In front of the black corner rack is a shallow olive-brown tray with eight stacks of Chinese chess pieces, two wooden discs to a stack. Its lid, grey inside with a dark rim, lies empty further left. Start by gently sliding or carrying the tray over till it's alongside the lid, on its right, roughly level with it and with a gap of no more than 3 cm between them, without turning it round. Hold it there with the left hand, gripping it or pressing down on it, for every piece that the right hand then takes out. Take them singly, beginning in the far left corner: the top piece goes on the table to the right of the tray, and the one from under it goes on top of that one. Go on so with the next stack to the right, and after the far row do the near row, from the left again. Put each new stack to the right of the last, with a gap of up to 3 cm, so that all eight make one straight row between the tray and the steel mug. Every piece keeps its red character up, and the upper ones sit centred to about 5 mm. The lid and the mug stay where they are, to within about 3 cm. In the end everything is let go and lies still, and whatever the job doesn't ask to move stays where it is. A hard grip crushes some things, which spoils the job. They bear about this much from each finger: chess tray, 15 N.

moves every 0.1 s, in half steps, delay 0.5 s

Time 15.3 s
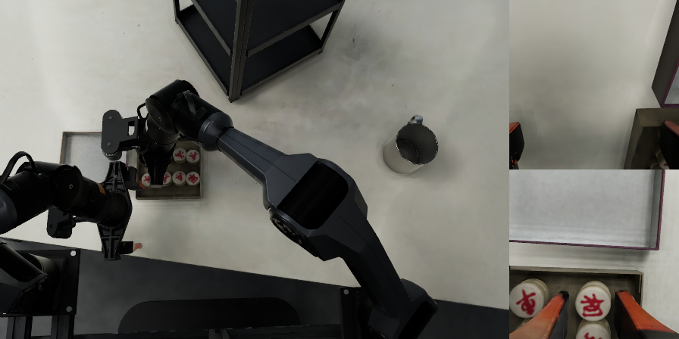C573 R468710316473596497496502600036 L464709286532595502497499600100

L493504491
L495504491
L495504491
L492506489
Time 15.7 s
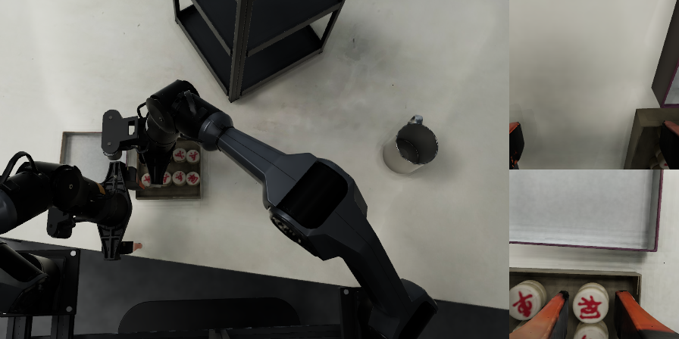C573 R467710316472596497496502600036 L464709286532595502497499600100

L494506489
L495504491
R500500500500498500479 L493504491
R500500500500498500480 L492506489
R500498500500498500491 L494504489
R500498502500500500493 L495504491
R500498500500500500493 L495506491
R500500500500500500493 L492506489
R498484500 L494504489
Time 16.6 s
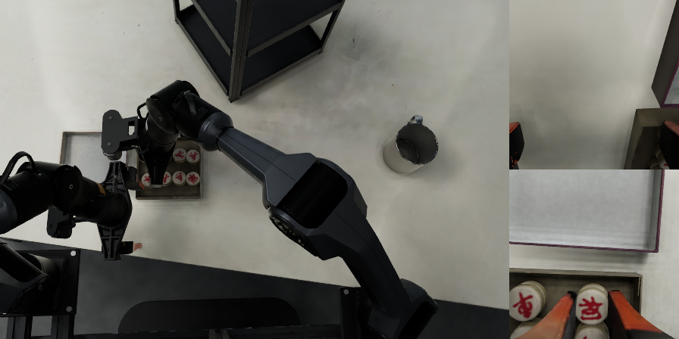C573 R467711316472596497495502600025 L464709286532595502497499600100

R496470501 L495504491
R498464498 L495506491
R502464498 L495504491
R527478494 L494504489
R551488492 L495504491
R575496491 L494506489
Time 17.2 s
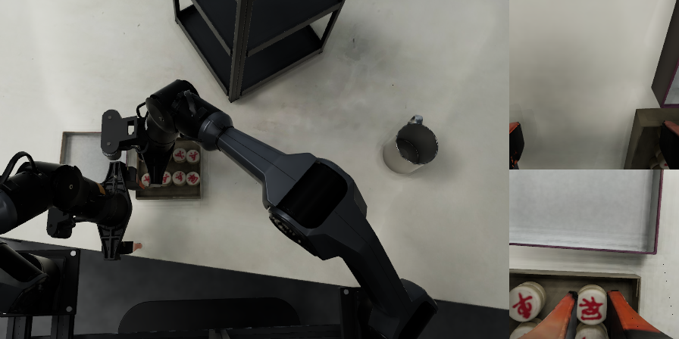C573 R467710316471596497495501600024 L464709286532595502497499600100

R584500492502498500490 L495504491
R562496493 L495504491
R560494493 L495504491
R567494490 L495504491
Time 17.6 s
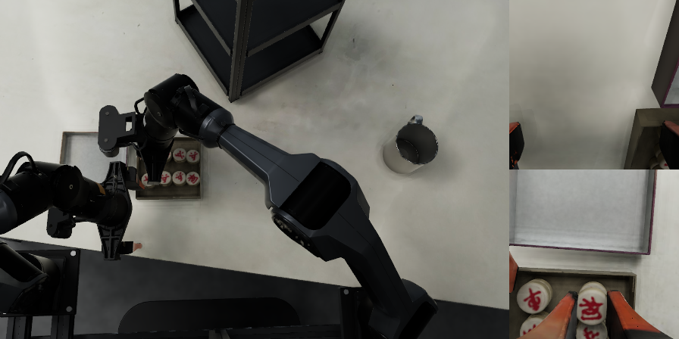C573 R467706316471596496495502600024 L464709286532595502498499600100

R557496492501498504490 L494504489
R557500492 L494504489
R555502492 L495504491
R555504490502498502490 L494506489
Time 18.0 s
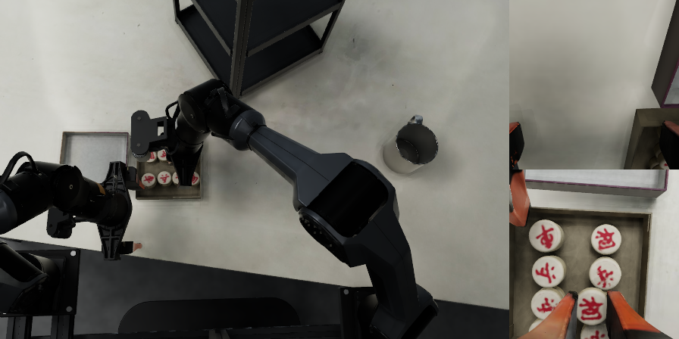C573 R481706314473596496494503600024 L464709286532595502498499600100

R540502494 L492506489
R526510496 L495504491
R516518496 L495504491
R512520496 L494504489
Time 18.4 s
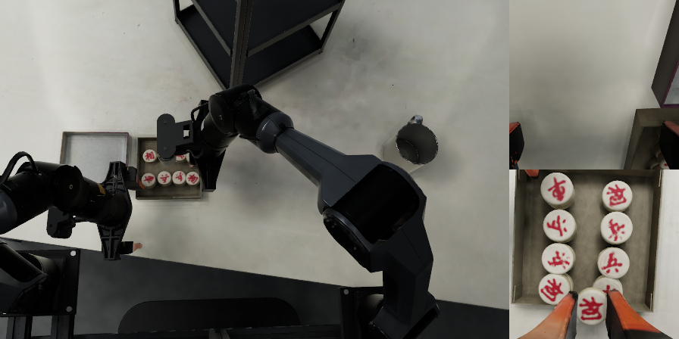C573 R491706312472596495494503600024 L464709286532595502498499600100

R512520496 L495504491
R510514497 L495504491
R507516495 L495504491
R505520495 L494504489
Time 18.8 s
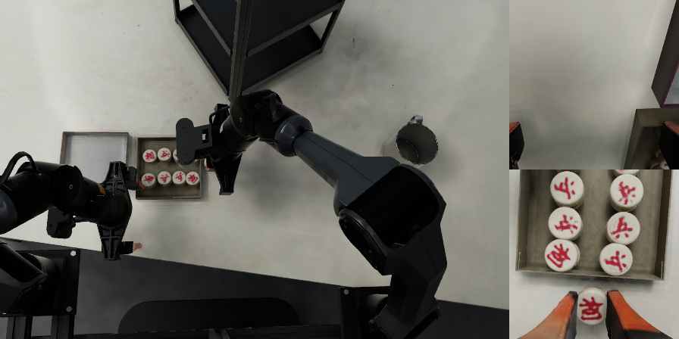C573 R497707312471596495493503600024 L464709286532595502498499600100

R505524495 L495504491
R505526495 L495504491
R505518493 L494504489
R505512493 L495504491
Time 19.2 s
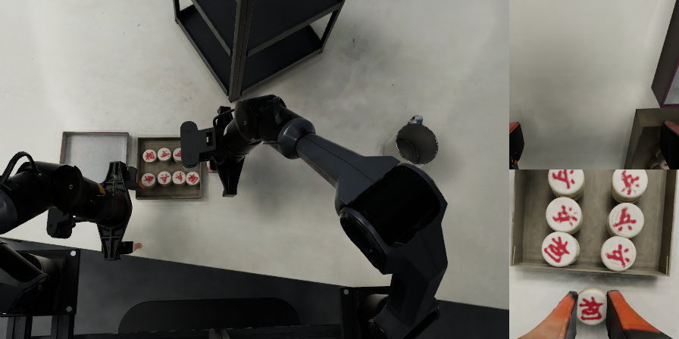C573 R498710312470595496493502600024 L464709286532595502498499600100

R505508493 L494504489
R503508495 L495504491
R505508493 L495504491
R503506495 L494504489
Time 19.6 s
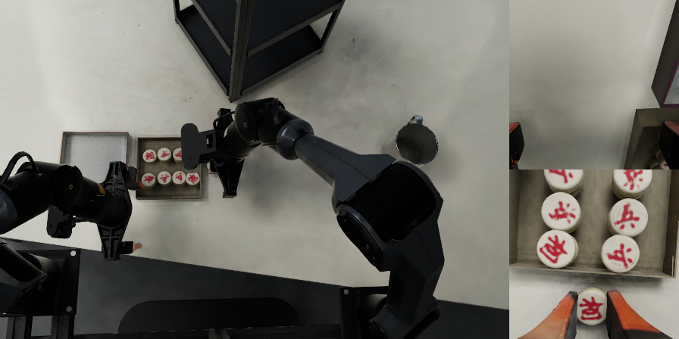C573 R498712312470595496493502600024 L464709286532595502498499600100

R501504496 L494504489
L494504489
L494506489
L494506489
L495504491
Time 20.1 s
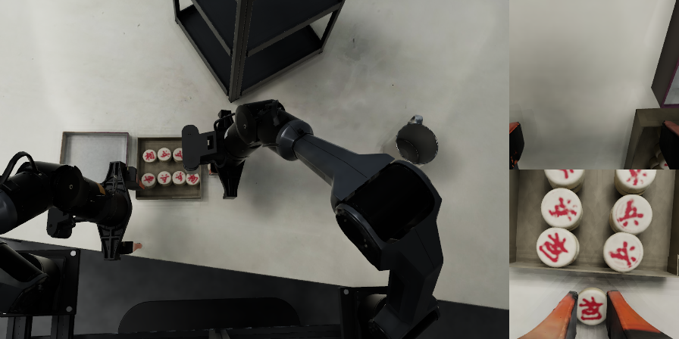C573 R498713311470595496493502600024 L464709286532595502498499600100

L495504491
L495504491
R500500500500500500514 L495504491
R500500500500500500513 L495504491
R500500500500500500508 L495504491
L494504489
L494504489
L495504491
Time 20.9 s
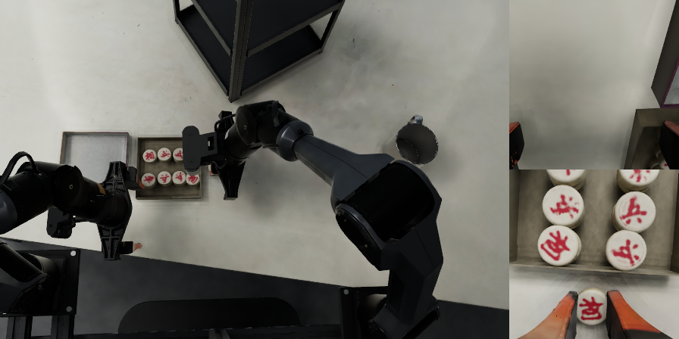C573 R499713311471595496493502600026 L464709286532595502498499600100

R500480500 L494506489
R500460500 L494504489
R488448502 L494504489
R475442506 L495504491
R449456510 L494506489
R431472512 L494506489
R437484511 L495504491
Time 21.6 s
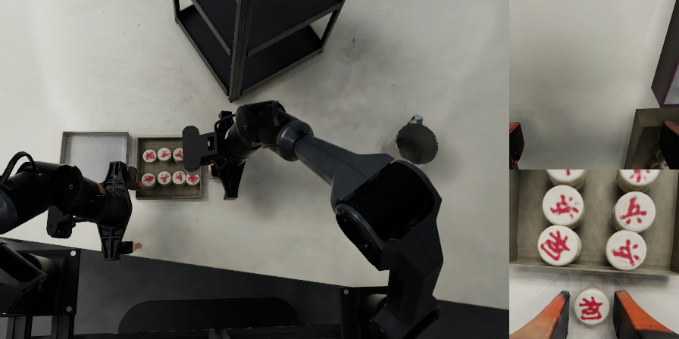C573 R499713311470595496493502600035 L464709286532595502498499600100

R436494507 L495504491
R431496510499502496500 L494504489
R439494511 L495504491
R439496511 L495504491
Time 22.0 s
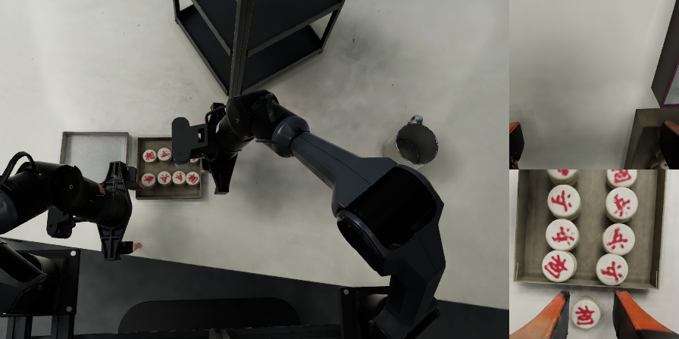C573 R493706313469595497493501600035 L464709286532595502498499600100

R443500510 L494504489
R445500510 L494504489
R461500508 L495504491
R475500506 L494506489
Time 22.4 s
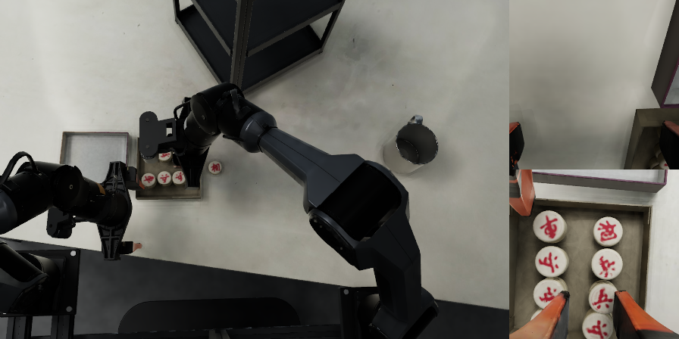C573 R480706314470595497494501600035 L464709286532595502498499600100

R483500507 L494504489
R491508505 L495504491
R497512505 L495504491
R501512504 L495504491
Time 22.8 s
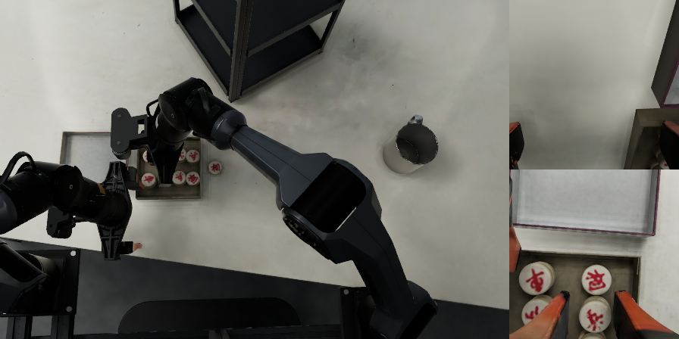C573 R470707315470595497494502600035 L464709286532595502498499600100

R501510506 L495504491
R501512506 L495504491
R501512506 L495504491
R501508506 L495504491
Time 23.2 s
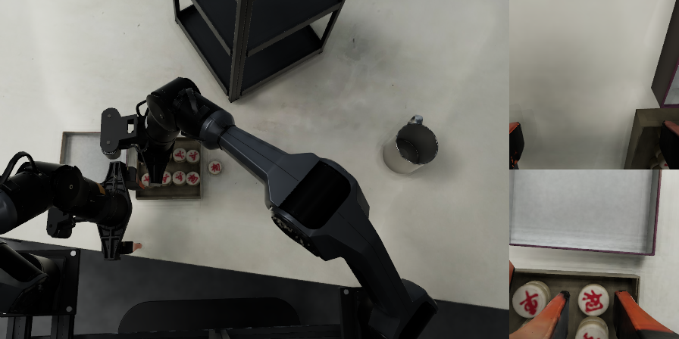C573 R467708316471595496494502600035 L464709286532595502498499600100

R501508504 L495504491
R501508504 L495504491
R501504504 L495504491
L495504491
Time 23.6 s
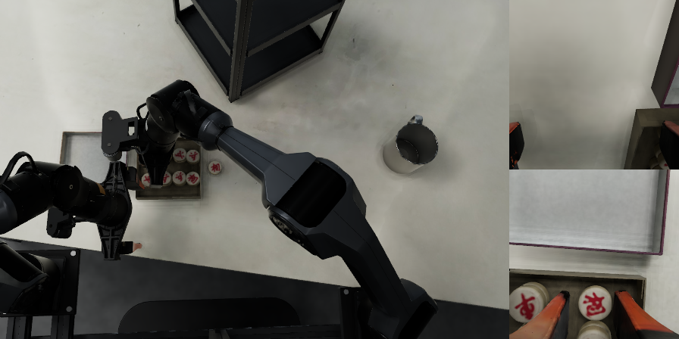C573 R467711315472596496494503600035 L464709286532595502498499600100

L495504491
L495504491
L495504491
L495504491
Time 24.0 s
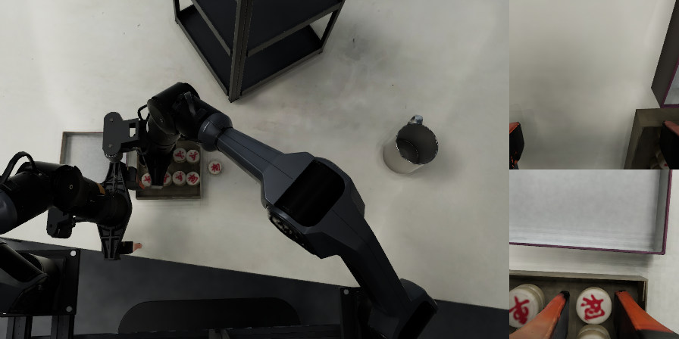C573 R467713316472596496495503600035 L464709286532595502498499600100

L495504491
L495504491
L495504491
L495504491
L495504491
L495504491
L495504491
R500500500500502500480 L495504491
R500500500500502500480 L495504491
R500500500500502500491 L495504491
R500500498500500500493 L495504491
R500500500500500500493 L495504491
R500500498500500500493 L495504491
R498480498 L495504491
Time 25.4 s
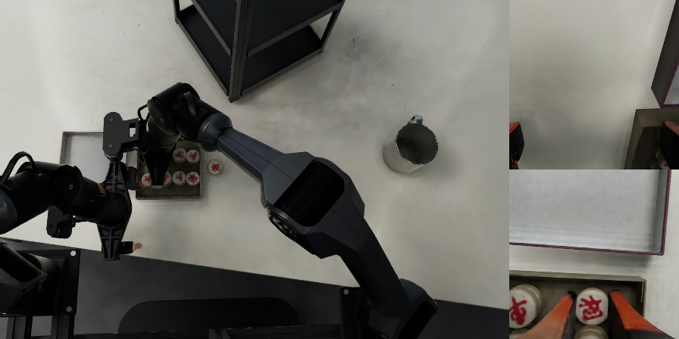C573 R467713316472596497494502600025 L464709286532595502498499600100

R496460499 L495504491
R496448499 L495504491
R496438499 L495504491
R508456499 L495504491
R518476497 L495504491
R546490493 L495504491
R570494494 L495504491
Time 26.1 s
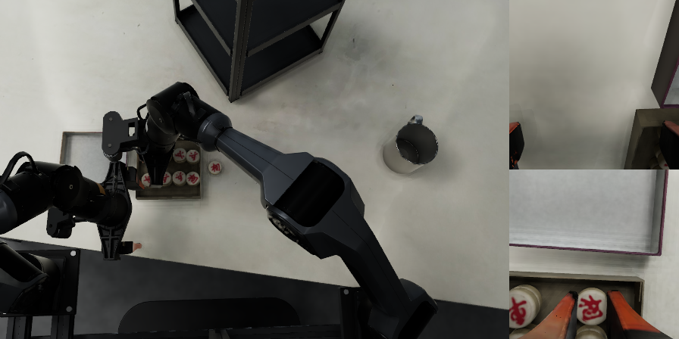C573 R467712316472596497495502600024 L464709286532595502498499600100

R568492498 L495504491
R568488498501498504490 L497502492
R570488496 L497502492
R564488495 L497504492
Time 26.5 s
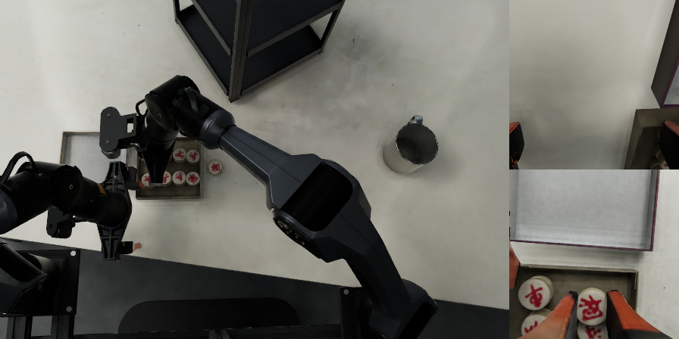C573 R469707315473596496494502600024 L464709286532595502498498600100

R562492495 L497504492
R556496496 L497504492
R550498497 L497502492
R540496498 L497502494
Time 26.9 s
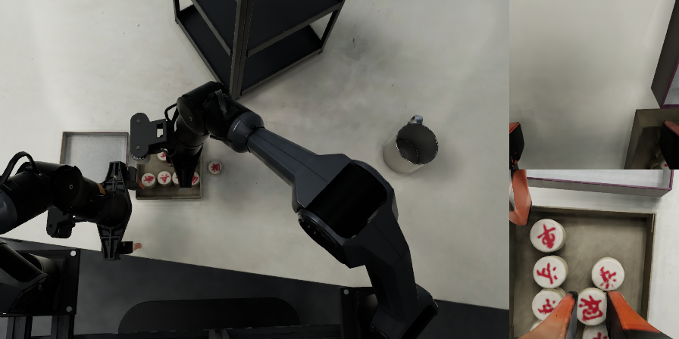C573 R481707313474596496493503600024 L464709286532595502498498600100

R526494500 L497502494
R516498502 L497502494
R512504502 L497502494
R510504502 L497502494
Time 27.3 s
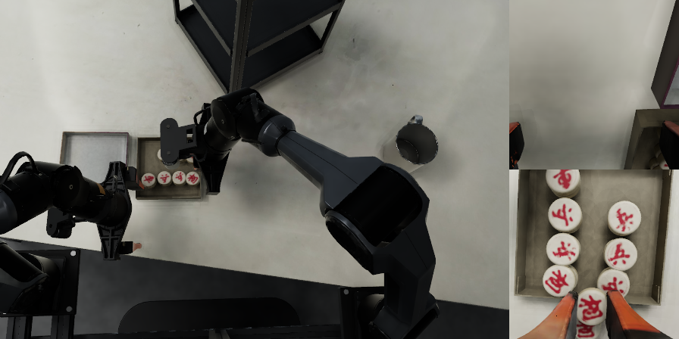C573 R493707311474596495493503600024 L464709286532595502498499600100

R505506503 L499502494
R501506504 L499502496
R499508504 L499500496
R498514502 L499500496
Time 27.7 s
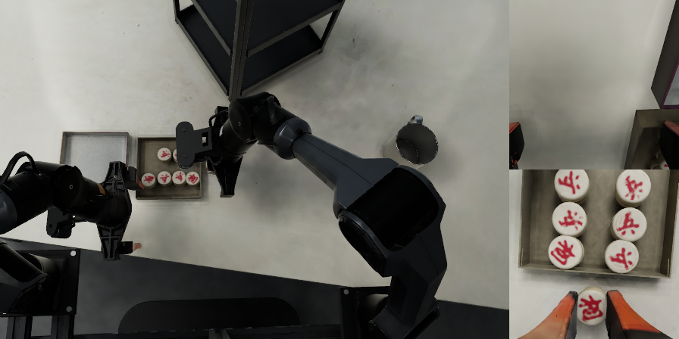C573 R497708311473596495492503600024 L464709286532595502498499600100

R498510502 L499500496
R500508502 L499502496
L499502494
L499502496
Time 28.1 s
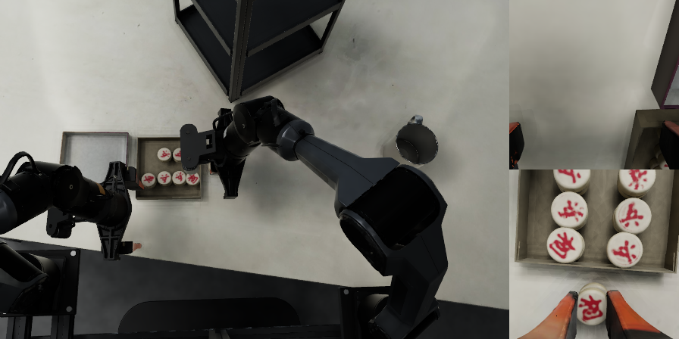C573 R499710311473596496492502600024 L464709286532595502498499600100

hold
hold
hold
hold
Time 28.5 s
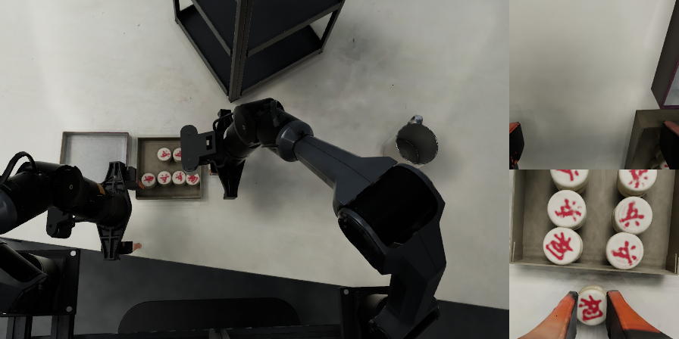C573 R499711311472596497492501600024 L464709286532595502498499600100

hold
hold
hold
hold
hold
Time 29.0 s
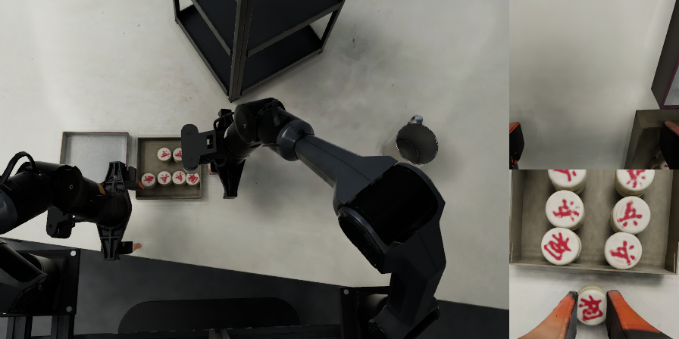C573 R499711311471596496493502600024 L464709286532595502498499600100

R500500498500498500514
R500500500500498500513
R500500500500498500508
hold
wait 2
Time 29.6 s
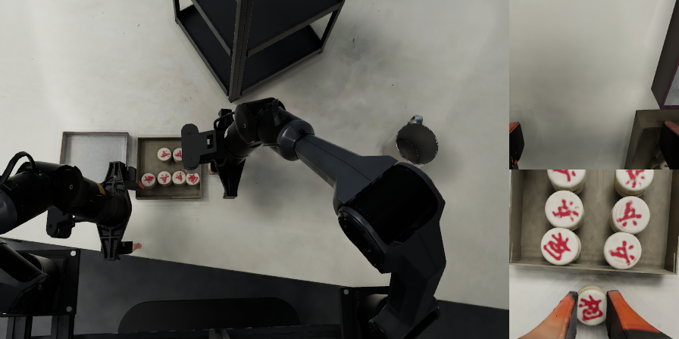C573 R499711311471596496493502600025 L464709286532595502498499600100

R498476500
R498456500
R477454505
R455460513502502498500
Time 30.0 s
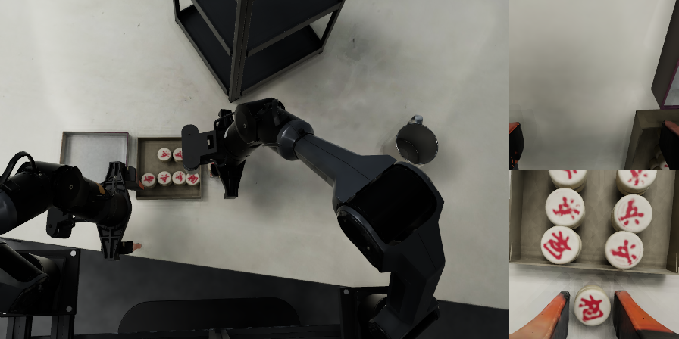C573 R499712311471596496492502600035 L464709286532595502498499600100

R434474516503502493500
R423488511500502488500
R436498507500500486500
R442502506500500486500
R449504508500502488500
R453504507501502490500
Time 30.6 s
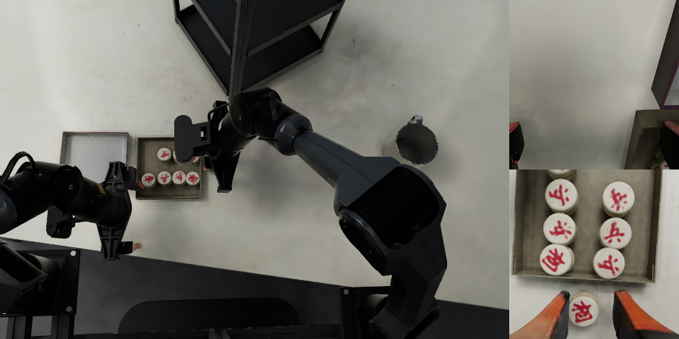C573 R494706313470595497493501600035 L464709286532595502498499600100

R460504506501502492500
R472502504501500492500
R478504503501500494500
R482504503
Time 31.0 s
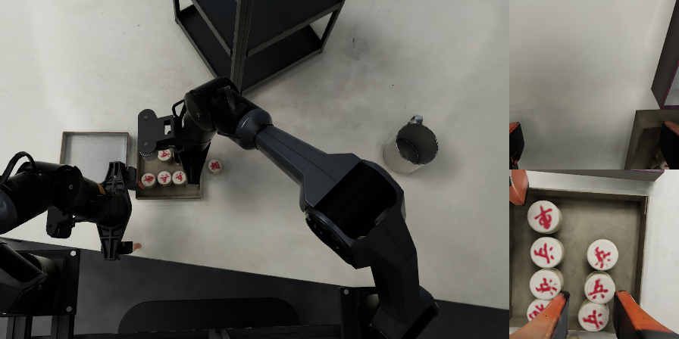C573 R482705315476597497494502600035 L464709286532595502498499600100

R488502502
R492506501
R496510499
R498510498
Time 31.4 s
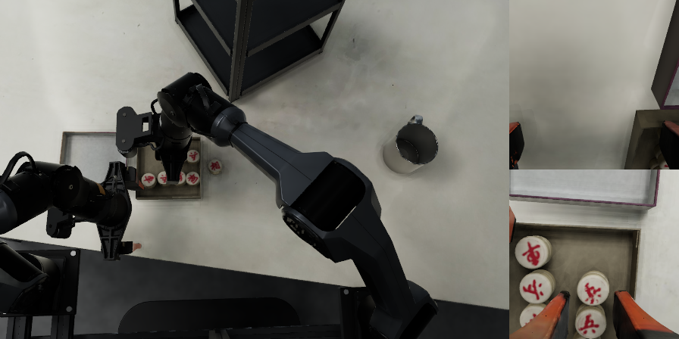C573 R476707316479598497495502600035 L464709286532595502498499600100

R498512498
R498514498
R498512500
R498508500
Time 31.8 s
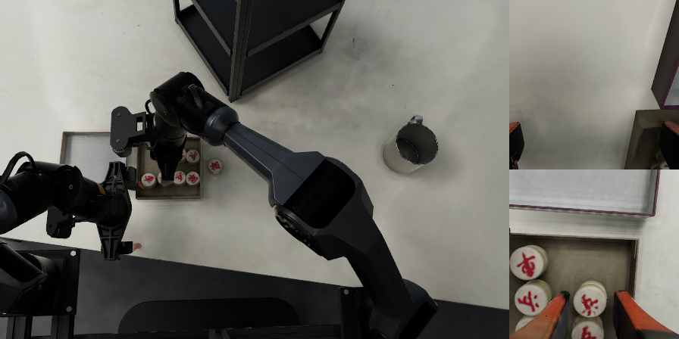C573 R474708317481598496495503600035 L464709286532595502498499600100

R498504500
hold
hold
hold
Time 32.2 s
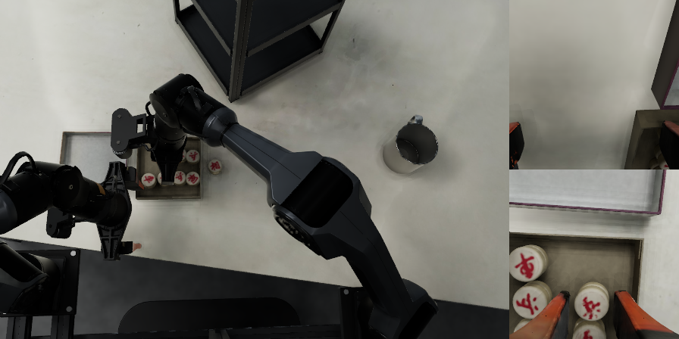C573 R474710316481598496495503600035 L464709286532595502498499600100

hold
hold
hold
hold
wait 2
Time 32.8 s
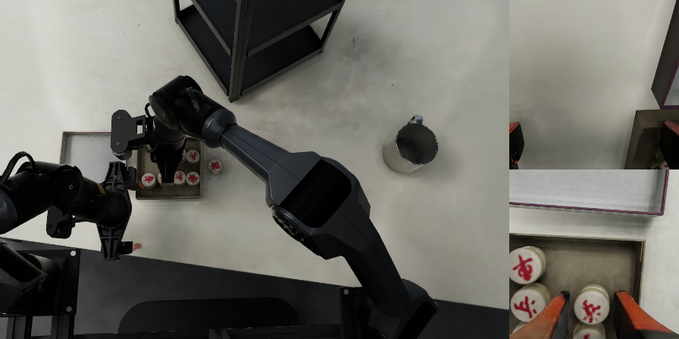C573 R474710316481598496494503600035 L464709286532595502498499600100

hold
L499504496
L497506496
R500500500500500500481 L499504496
R500500500500500500481 L497504496
R500500500500500500490 L497504496
R500500500500500500493 L497504496
R500500500500500500493 L497504496
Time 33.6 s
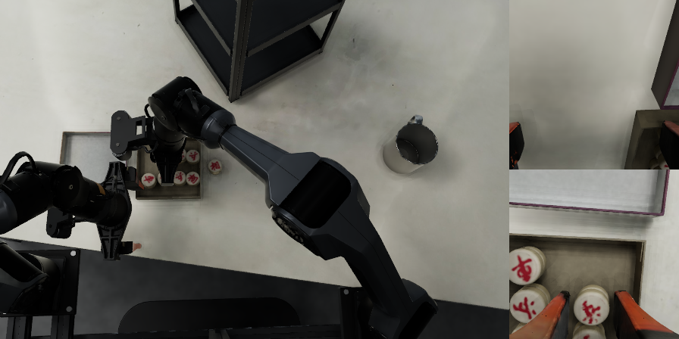C573 R474710316482598497494502600035 L464709286532595502498499600100

R500500500500500500493 L499504496
R498486500 L499504496
R496470501 L497504496
R496462501 L497504496
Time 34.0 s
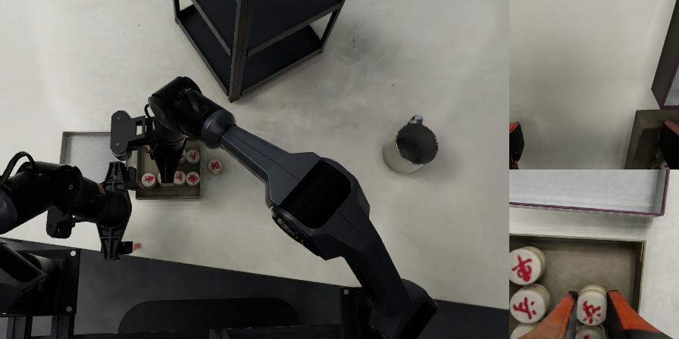C573 R474710316482598497494502600024 L464709286532595502498499600100

R498458498 L497504496
R523470495 L499504496
R547482493 L497504496
R572492491 L497504496
R583496498 L499504496
R567494500 L497504496
R564490499503498506490 L497504496
